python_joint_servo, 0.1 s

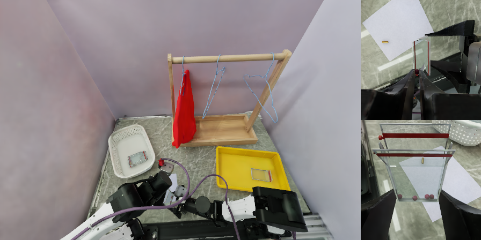R joints 77 103 35 57 8 2, 126 136 103, 36 91 -20, 93 -37 0, 66. L joints -57 54 63 -71 -16 -29, 125 168 214, 48 -22 -85, -41 -91 1, 6. Camera -53 73 893, 66 -1 -75, -5 -100 -3
right.servo_j([1.340, 1.805, 0.610, 0.998, 0.147, 0.032])
right.gripper.move(0.066)
left.servo_j([-0.989, 0.945, 1.094, -1.236, -0.278, -0.500])
left.gripper.move(0.006)

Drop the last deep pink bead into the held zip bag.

right.gripper.move(0.054)
left.servo_j([-1.056, 0.952, 1.069, -1.200, -0.369, -0.590])
left.gripper.move(0.000)
